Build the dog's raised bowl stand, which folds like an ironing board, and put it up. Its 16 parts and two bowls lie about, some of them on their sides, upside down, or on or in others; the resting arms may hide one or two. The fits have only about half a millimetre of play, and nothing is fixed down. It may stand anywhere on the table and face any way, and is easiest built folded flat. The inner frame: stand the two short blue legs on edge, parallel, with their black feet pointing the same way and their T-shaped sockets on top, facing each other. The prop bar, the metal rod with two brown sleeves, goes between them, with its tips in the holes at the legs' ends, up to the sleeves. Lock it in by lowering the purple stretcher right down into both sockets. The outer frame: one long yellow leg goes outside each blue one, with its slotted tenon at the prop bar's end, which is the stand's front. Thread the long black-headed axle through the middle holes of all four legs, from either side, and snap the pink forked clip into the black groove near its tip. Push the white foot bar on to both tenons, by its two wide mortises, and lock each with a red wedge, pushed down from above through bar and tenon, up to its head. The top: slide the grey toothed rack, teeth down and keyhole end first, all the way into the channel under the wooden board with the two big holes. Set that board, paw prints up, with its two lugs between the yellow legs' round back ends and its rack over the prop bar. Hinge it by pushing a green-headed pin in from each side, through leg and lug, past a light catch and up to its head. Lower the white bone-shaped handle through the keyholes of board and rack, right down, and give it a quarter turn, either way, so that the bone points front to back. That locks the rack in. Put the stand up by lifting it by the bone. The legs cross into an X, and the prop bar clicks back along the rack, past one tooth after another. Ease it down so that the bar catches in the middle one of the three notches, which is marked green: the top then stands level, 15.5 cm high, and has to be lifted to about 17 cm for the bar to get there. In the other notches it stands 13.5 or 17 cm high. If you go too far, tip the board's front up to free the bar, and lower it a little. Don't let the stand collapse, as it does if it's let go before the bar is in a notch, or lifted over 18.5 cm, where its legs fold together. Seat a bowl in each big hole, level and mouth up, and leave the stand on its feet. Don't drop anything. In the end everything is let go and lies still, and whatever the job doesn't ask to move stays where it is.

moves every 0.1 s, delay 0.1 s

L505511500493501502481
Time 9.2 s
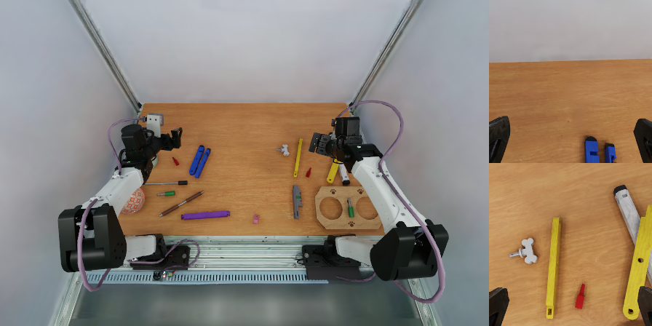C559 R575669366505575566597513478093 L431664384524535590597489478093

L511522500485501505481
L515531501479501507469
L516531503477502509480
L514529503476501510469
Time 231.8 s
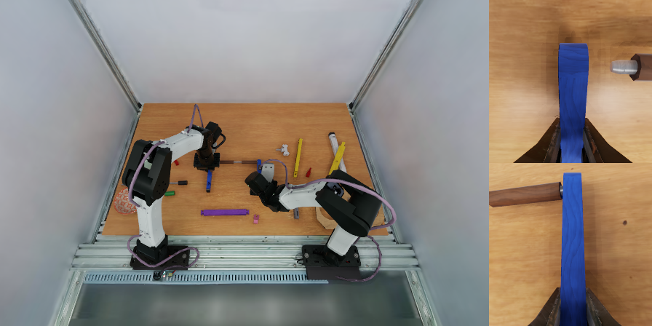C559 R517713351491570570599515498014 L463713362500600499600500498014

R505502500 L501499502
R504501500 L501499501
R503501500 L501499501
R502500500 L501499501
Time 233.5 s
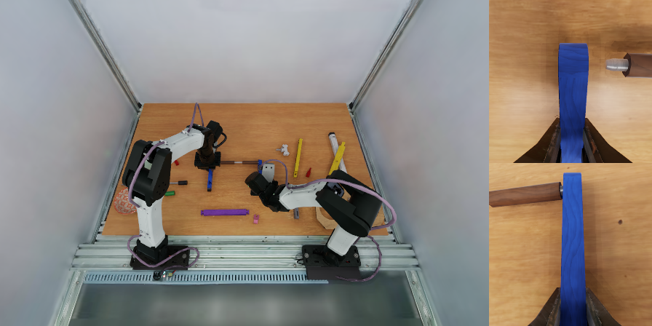C559 R517713351492571570599514498014 L465711362501600500600499499014

L507499502
L507499502
L507499502
L507500502
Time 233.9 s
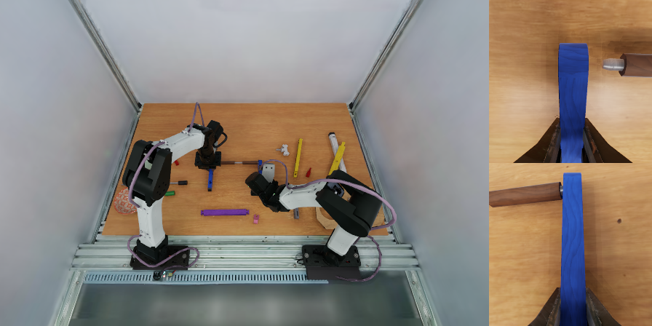C559 R518713351492571570599514498014 L465711363501600500600499499014

L504502500
L501505498
L499506497
L499506498
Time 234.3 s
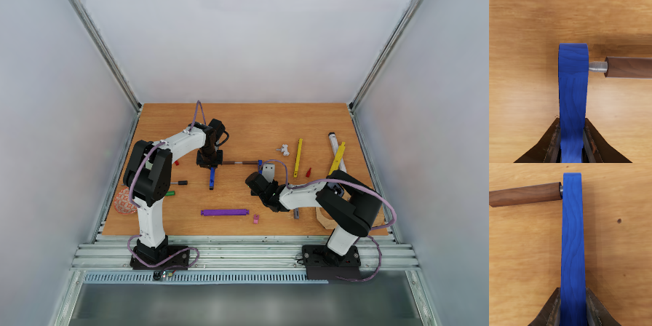C559 R518713351492571570599514498014 L467709363501600501600499499014

L499505499
L499503499
hold
hold
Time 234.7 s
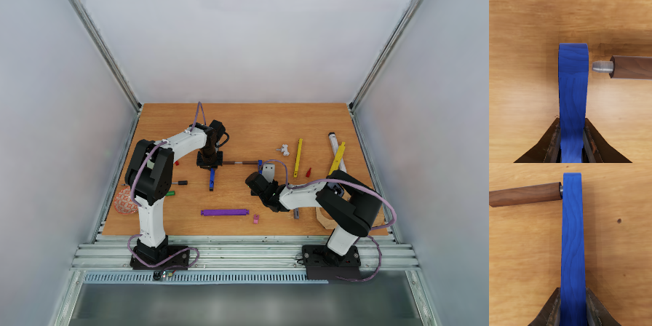C559 R518713351492571570599514498014 L467711363501600500600499499014

hold
L501499500
L502500500
L503500500
L503500500
L504500500
L504500500
L505500500
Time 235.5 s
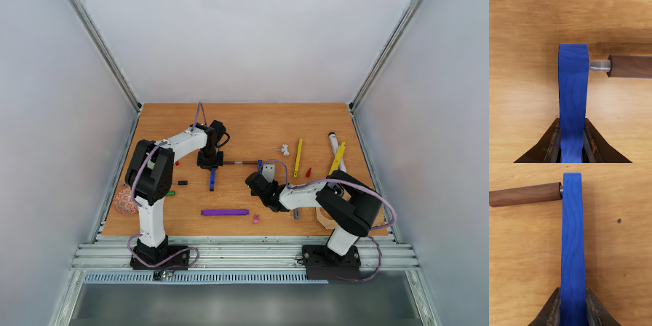C559 R518713351492571570599514498014 L467711362501600500600499499014

L505500500
L504501501
L503502501
L503502501
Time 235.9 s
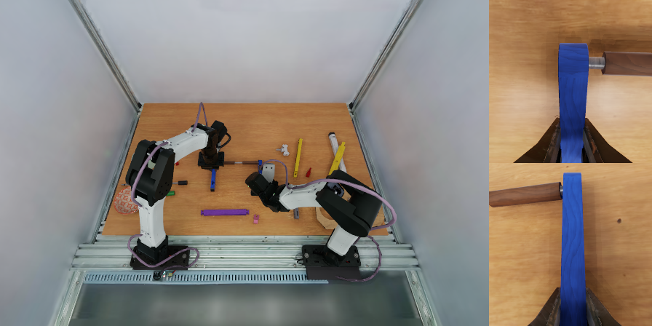C559 R518713351492571570599514498014 L468711362501600500600499498014

L503503501
L503504500
L503505500
L503506500
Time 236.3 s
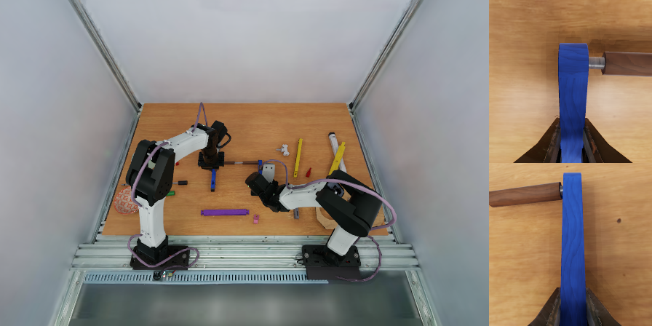C559 R518713351492571570599514497014 L468711362501600500600499499014

L503507499
L503507498
L503508498
L503508498
L503509498
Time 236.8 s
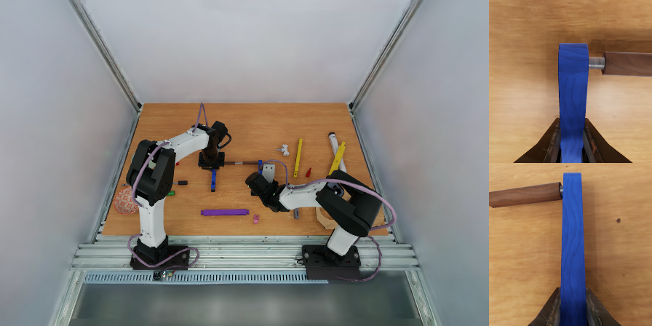C559 R518713351492571570599513497014 L468711362500600500600500499014

L502510498
L502511497
L503511497
L503512496
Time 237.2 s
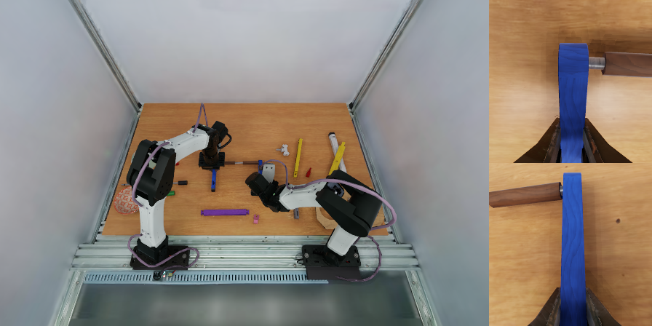C559 R518713351492571570599513497014 L468712362500600500600500499014

L504509497
L504506497
L505503498
L506501499
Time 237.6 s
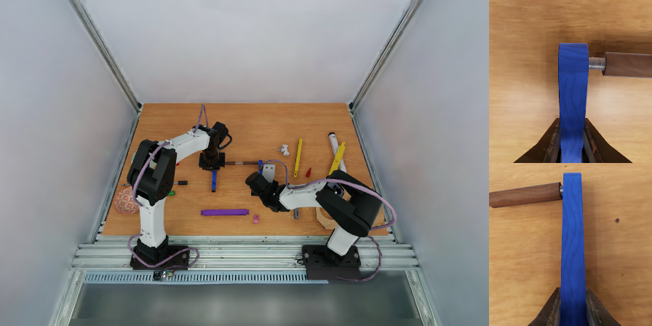C559 R518713351493571570599513497014 L469712362500600500600500500014

L508501499
L511501500
L511501501
L510500501
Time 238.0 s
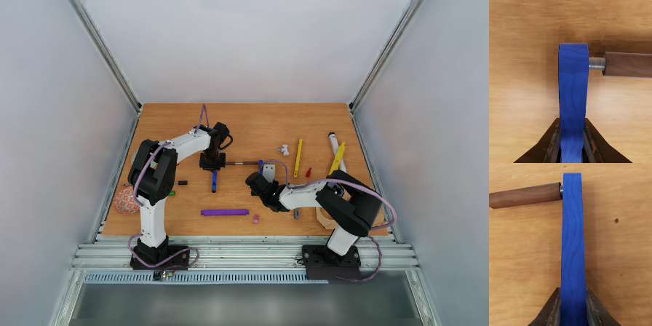C559 R518713351493571570599513497014 L469712361498600499600502500014

R498500500 L509500501
R498500500 L509500502
R498500500 L509500502
R498500500 L509500502
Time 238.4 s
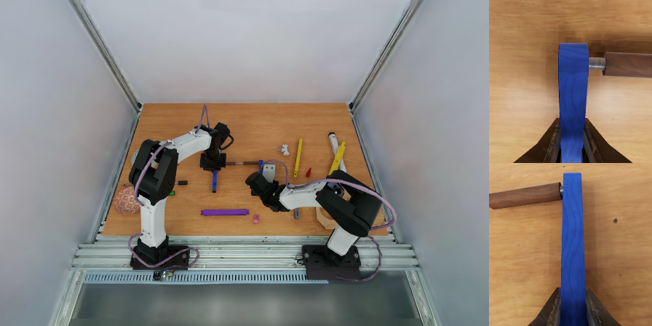C559 R518713351493571570599513497014 L469713361498600499600502500014

R498500500 L509500502
R498500500 L508500502
R497499500 L506500502
R496499500 L505499501
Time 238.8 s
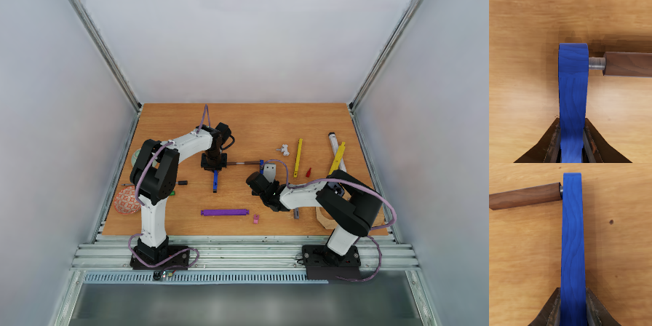C559 R519713351494571570599512496014 L470713361498600499600502500014

R496499500 L504499501
R496499500 L504499501
R496499500 L504499501
R496499500 L504499501
R496499500 L504499501
R497499500 L504499501
R497499500 L504499501
R497499500 L504499501
R497499500 L503499501
R497499500 L503499501
R497499500 L503499501
R497499500 L503499500
R497499500 L503499500
R497499500 L498499501
R497499500 L492499502
R497499500 L488499501
R497499500 L484498501
R497499500 L481498499
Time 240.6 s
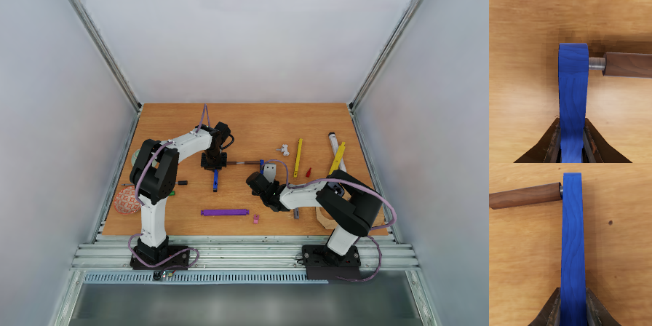C559 R519713351494570571599512496014 L470713363501600500600499499014

R498500500 L479498496
L478497495
L476496495499500503490
L474496495499499504490
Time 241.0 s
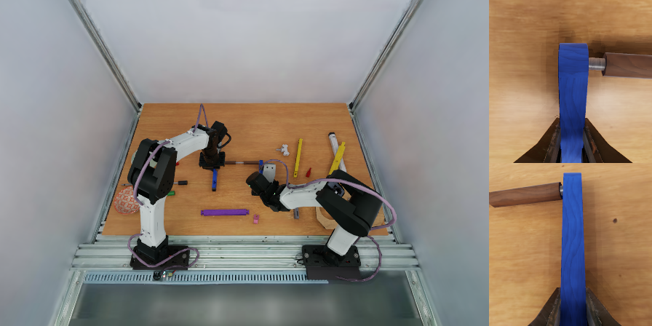C559 R518713351492571570599514497014 L469713363504600500600496498014

L473497494499499505490
R502500500 L474497493499499505490
R503501500 L476497493498499506490
R504501500 L477497492498498506490
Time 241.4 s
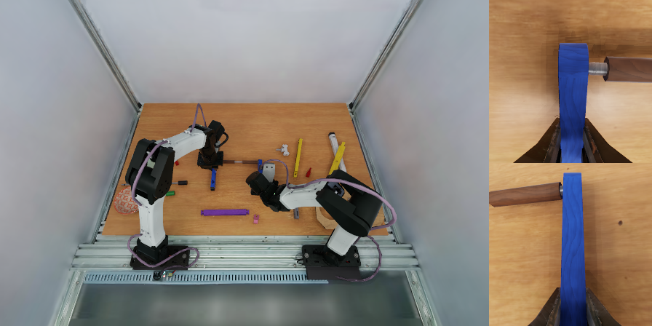C559 R517713351491570570599515497014 L468713364506600500600495497014

R504501500 L477497493498498507490
R504501500 L477497492498497507490
R503501499 L477497493498497507490
R503501500 L479497492498498507490
R504501500 L481498493499498507490
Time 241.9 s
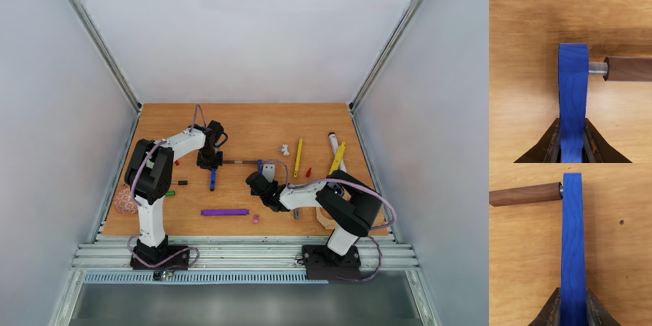C559 R517713351490570570599515498014 L467712363506600500600494497014

R506501501 L484499495499498506490
R506501502499502498490 L487501496499499506490
R506501502499502498490 L491502498499499504490
R506501501499502498490 L494502499499499503490
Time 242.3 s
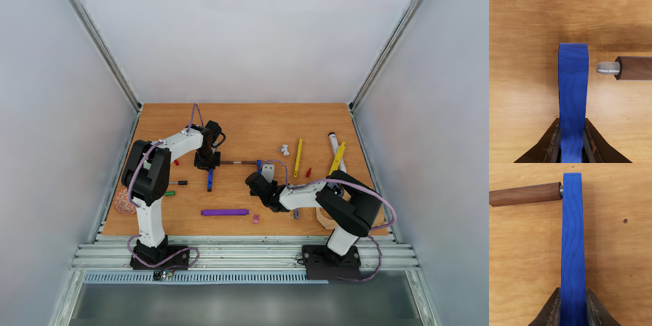C559 R516713351490570571599516499014 L464712362502600500600498498014

R507503500499502498490 L497502500
R507504499499502498490
R506503500
R505502500 L501502501
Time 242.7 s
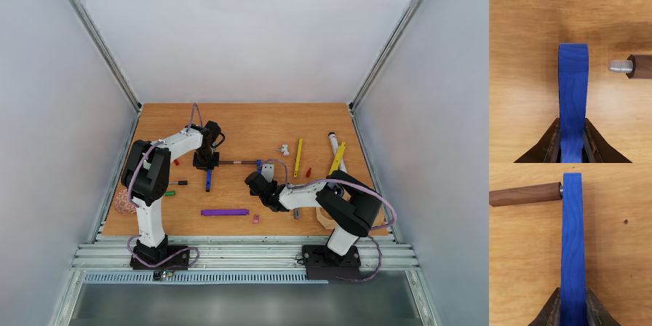C559 R516713351490571570599515499014 L463712362500600499600500498014

R504502500 L502502501
R504501501 L502501500
R503501501 L501501501
R503500501 L501501501
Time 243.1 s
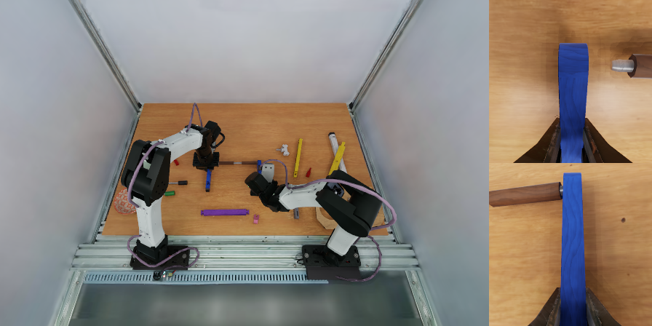C559 R517713351491571570599514498014 L463712362500600499600500498014

R502501500
L501501501
L502501501
hold
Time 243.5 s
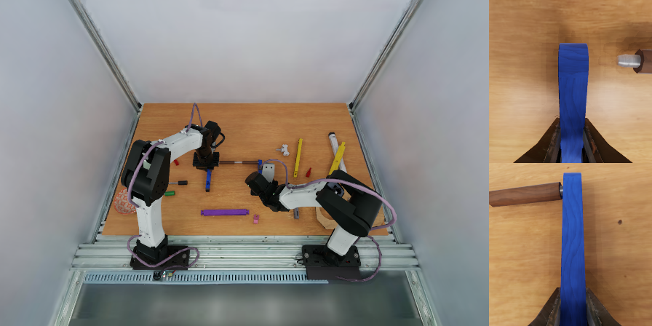C559 R517713351492571570599514497014 L463712362500600499600500498014

hold
hold
L504500503
L506499504
L508498505
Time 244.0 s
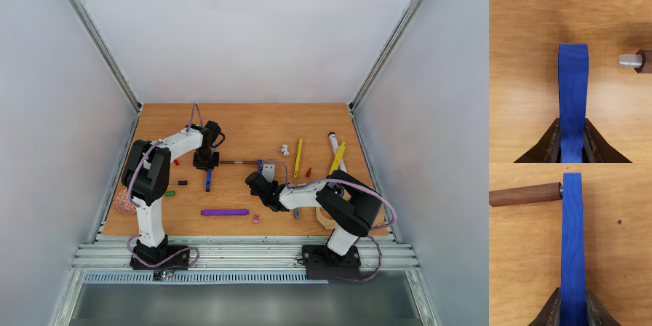C559 R517713351492571570599514497014 L463712363500600499600500498014

L508497504
L509498502
L510499500
L511500498
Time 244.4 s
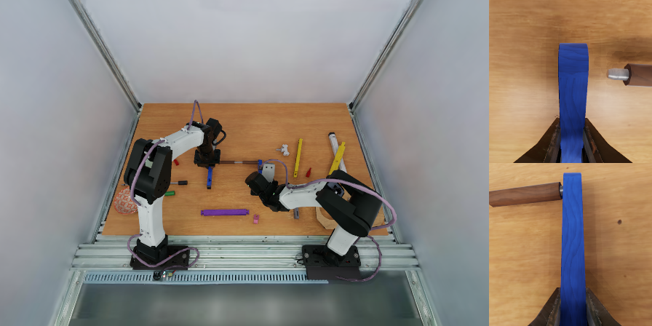C559 R517713351492571570599514497014 L464711365501600500600499499014

L509501497
L506500497
L504500498
L504500498
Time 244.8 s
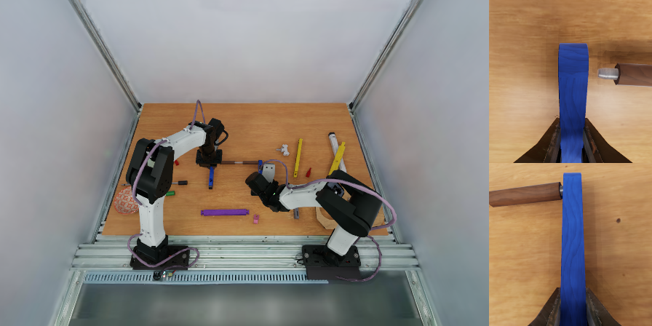C559 R518713351492571570599514497014 L466711365500600499600500499014

L504500499
L503500499
L503500500
hold
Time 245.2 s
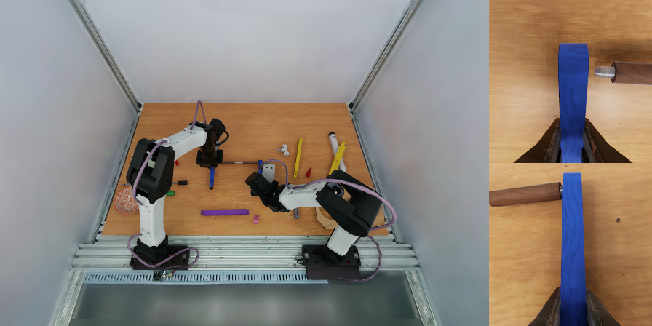C559 R518713351492571570599514497014 L466711364500600499600500499014

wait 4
L500500499
L501500499
L502500499
L503500499
L503500499
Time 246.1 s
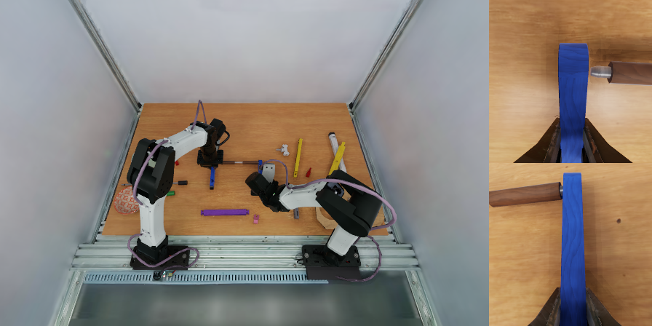C559 R518713351492571570599514497014 L467711364500600499600500499014

L503500500
L503500500
L503500500
L503501500
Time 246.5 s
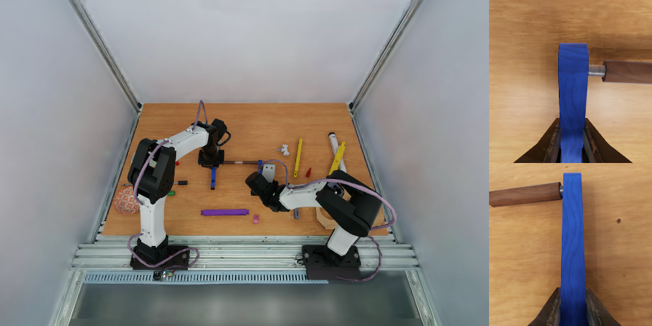C559 R518713351492571570599514497014 L468711364500600499600500499014

L502502500
L502503500
L502503500
L502503500
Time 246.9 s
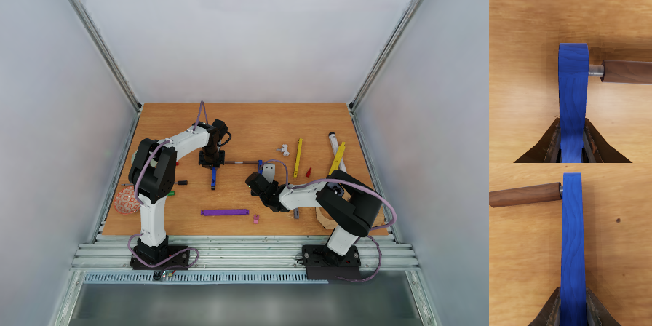C559 R518713351492571570599514497014 L468711364500600499600500499014

L502504499
L502505499
L502506499
L502507498
L501508497
L502508497
L502509497
L502510497
L502511496
L502511496
L502511495
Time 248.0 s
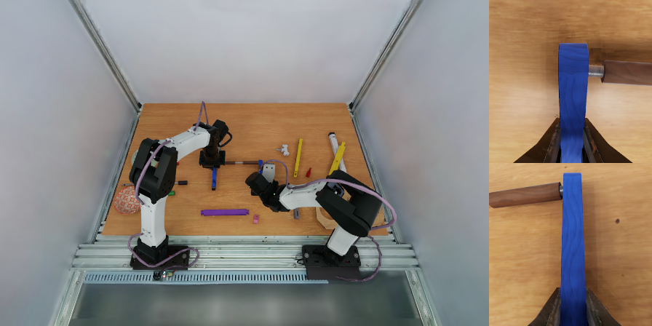C559 R518713351492571570599514497014 L469712364499600499600501500014

L503508497
L504506497
L505503498
L506501499
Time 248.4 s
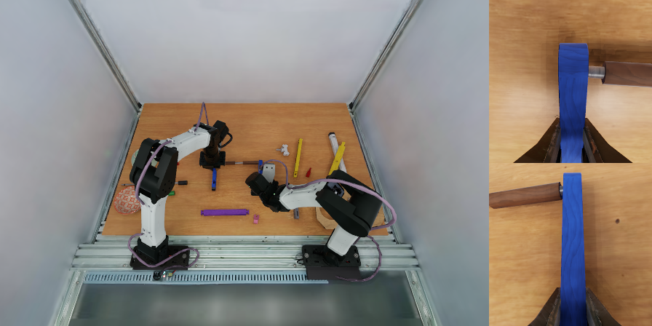C559 R518713351492571570599514497014 L469713363499600499600501500014

L509500499
L512500500
L511500501
L510500500501502498490
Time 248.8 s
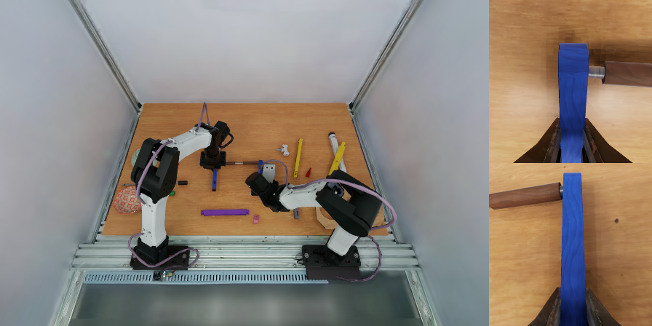C559 R518713351493571570599513497014 L469713363497600498600503500014

R498499500 L509499501501502497490
R498499500 L508499501501502497490
R498499500 L508499501501502497490
L508499501501502497490
R498499500 L508499501501502497490
L508500501501502497490
R498499500 L507500501501501497490
R497499500 L506499502501501497490
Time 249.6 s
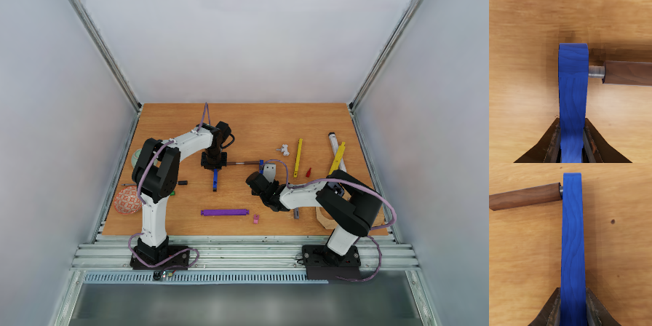C559 R519713351494571570599513496014 L470713363497600498600503500014

R497499500 L506499502501501497490
R497499500 L505500502
R497499500 L505500501
R497499500 L504500501
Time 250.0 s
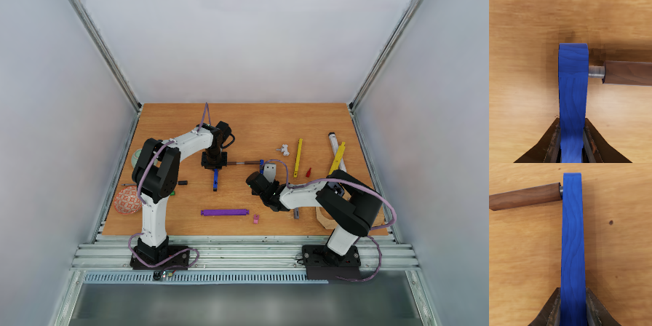C559 R519713351494571571599513495014 L470713363498600499600502500014

R497499500 L504500500
R496499500 L503500500
R496499500 L503500499
R496499499 L503500499
R496499499 L503500499
R496499500 L502500499
R496499500 L497499500
R496499500 L492499501
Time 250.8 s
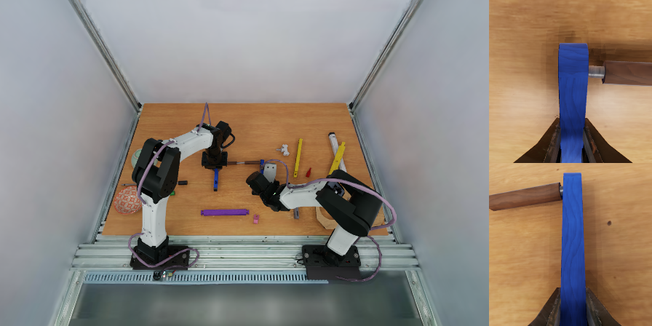C559 R519713351495571571599513495014 L470713363498600499600502499014

R496499500 L488499501
R496499500 L484499501
R496499500 L481498500
R497498500 L479496499
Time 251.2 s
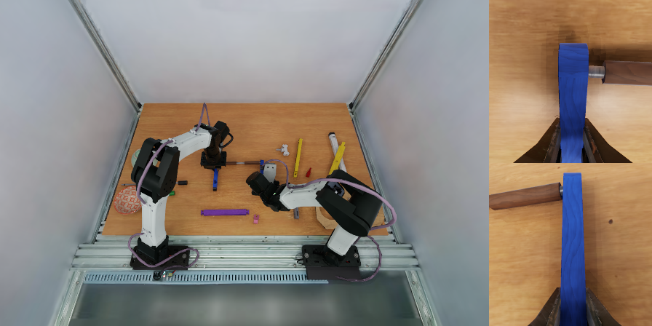C559 R519714351493571570599513496014 L470714364502600498600498498014

R498498501 L479494499501498503490
R499497502 L477492499501498504490
R500497502 L475491499501497504490
R500497502 L473491499501497505490
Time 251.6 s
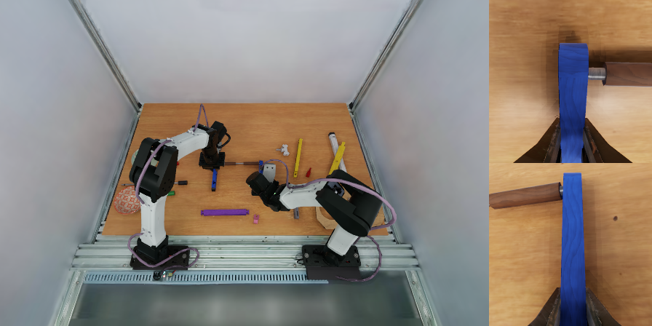C559 R518714351492572569599514496014 L469715364504600498600496496014

R500497502 L475492498501497505490
R501498502 L477492498501497506490
R502499502 L478493498501497506490
R503499502 L478493498501496507490
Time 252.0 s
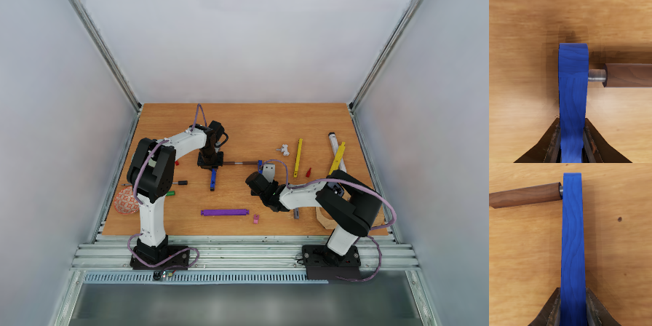C559 R518713351491571570599515497014 L468714364505600498600495496014

R503499502 L478493498501496507490
R503499502 L479493497500496507490
R503499501 L480493498500496507490
R504500501 L481496498500497507490
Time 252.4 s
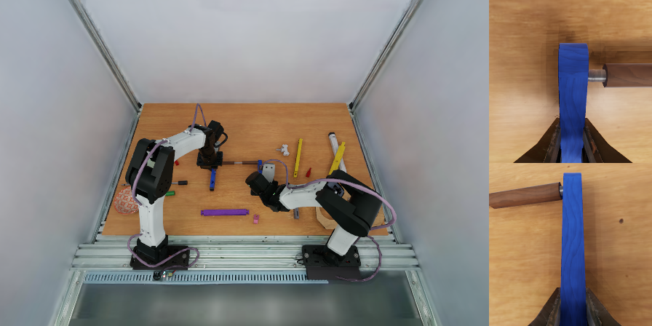C559 R517713351491570570599516498014 L467713364506600500600494496014

R505502499 L484499497499497507490
R507504498499501497490 L487502496499498506490
R507504498499501497490 L491502496498498504490
R507504498499501497490 L495502498499499503490
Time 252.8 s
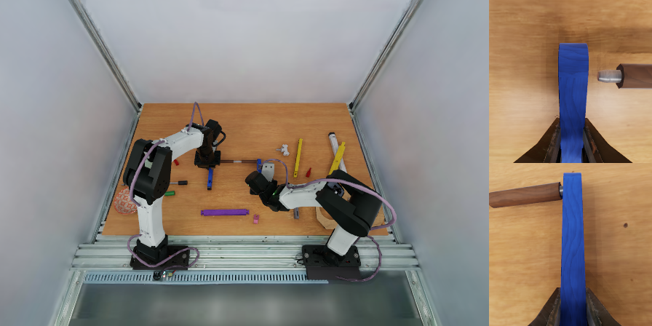C559 R516712352490570571599516498014 L464712364502600500600498497014

R507504498499501497490 L498501499
R507504498499501497490 L500500501
R507504498499501497490
R506503498499501497490 L502500501
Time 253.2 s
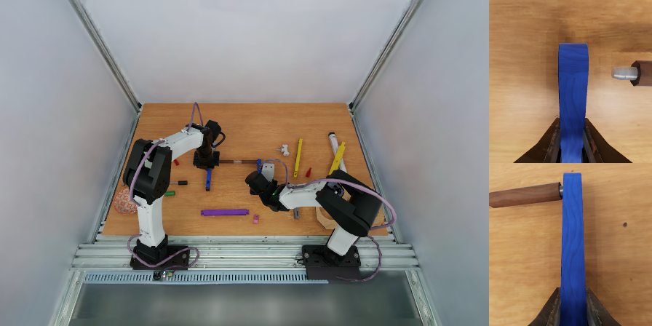C559 R517712351490570571599516498014 L463712364500600500600500498014

R505503499 L502500501
R504502499 L502500501
R502501500 L502500501
L502500501
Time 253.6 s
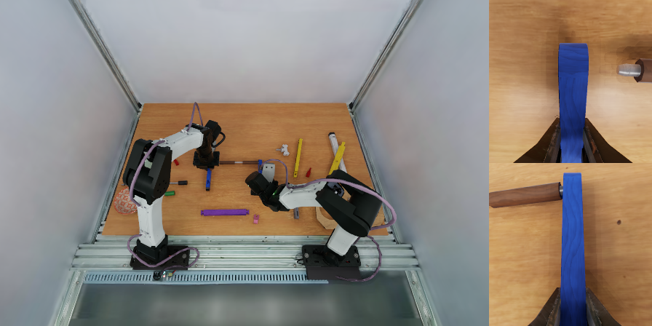C559 R518713351492571570599514497014 L463712363500600499600500498014

L502500501
L502500501
hold
L502500501
hold
R500501500500500502490 L504501500
R500500500500500503490 L507502499
R500500500500500503490 L506502499
R499500499500500503490 L507502499
R499500499500500503490 L508503499
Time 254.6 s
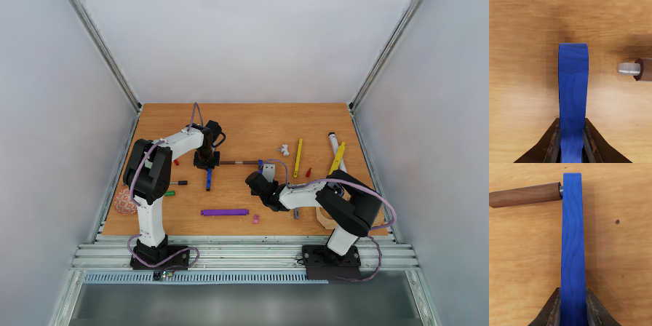C559 R518713351493571570599513497014 L463712363500600499600500499014

R498500499500500504490 L509504499
R499500499500500503490 L509504499
R498499500500500503490 L507504500
R497498500500500503490 L505504500
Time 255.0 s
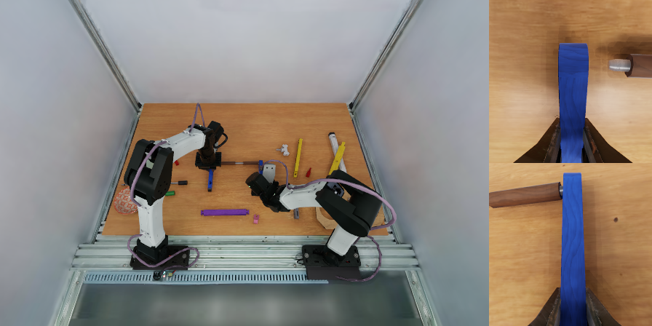C559 R518714351493571570599514497014 L465712362500600499600500499014

R497498501500500503490 L503504501
R498498500 L503504501
L503504501
L503504501
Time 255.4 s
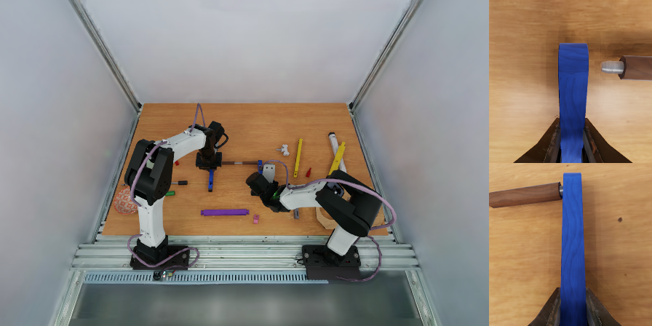C559 R517713351491571570599515497014 L465712362500600500600500499014

L503504501
L502504501
L501504501
L501503501
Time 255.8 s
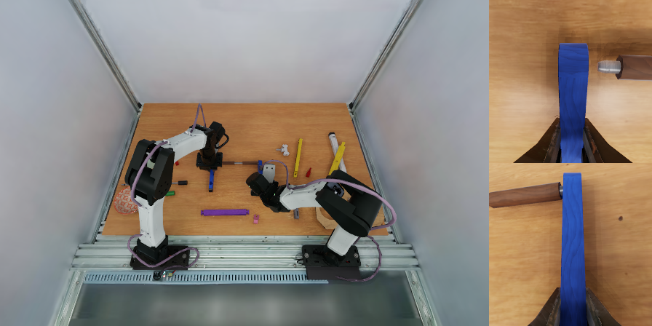C559 R517713351491571570599516497014 L466713362500600499600500499014

hold
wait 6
L501500499
L503500499
L503500499
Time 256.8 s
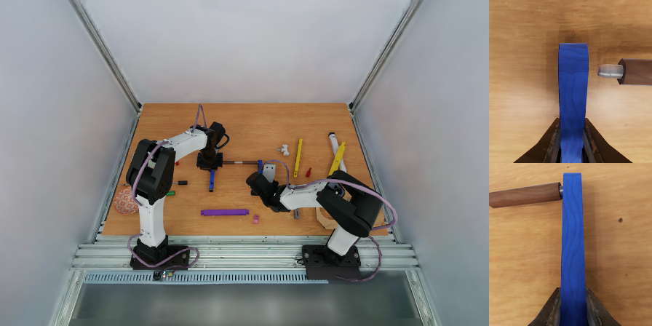C559 R517713351490570570599516497014 L466713362500600499600500499014

L503500499
hold
hold
hold
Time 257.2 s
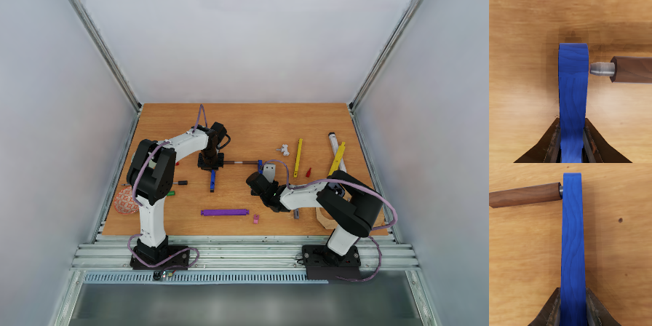C559 R517713351490570570599516497014 L467713362500600499600500498014

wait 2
L501500500
L502500500
L503500500
L503500499
L502500498
L502500498
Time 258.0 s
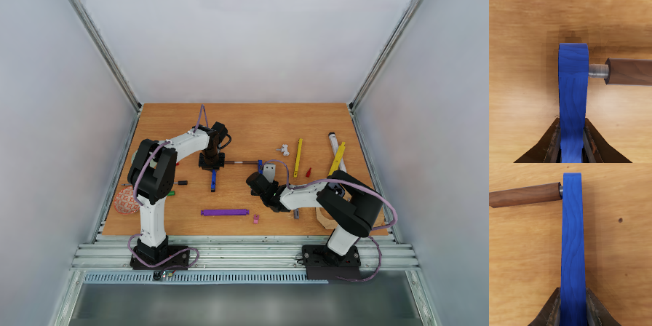C559 R517713351490570570599516497014 L468713362500600500600500498014

L502500499
L503500499
L503500499
L504500498
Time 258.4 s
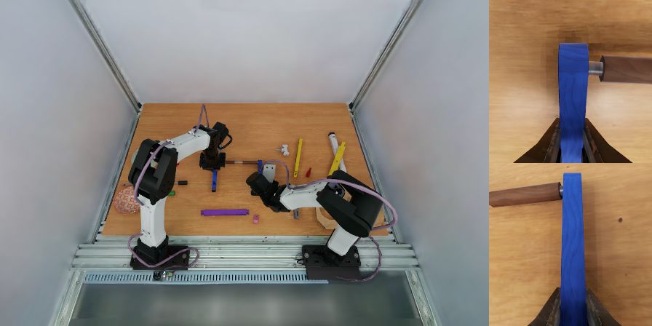C559 R517713351490571570599516497014 L469713363500600500600500499014

L504500498
L505500499
L506500499
L506500499
